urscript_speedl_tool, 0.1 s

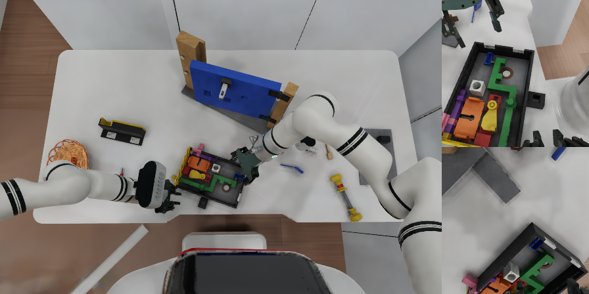R 56 770 136, -39 90 -18, 39 -2 -92, 59. L -121 793 59, 49 87 -4, -8 0 -100, 19. Camera 872, 1 97 25, 100 -1 0

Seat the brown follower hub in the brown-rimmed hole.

speedl(in_tool([0.221, -0.018, -0.172, 0.13, 0.25, 0.23]), a=5) # right
rq_move(0) # right
speedl(in_tool([0.000, 0.000, 0.000, 0.00, 0.00, 0.00]), a=5) # left
rq_move(180) # left
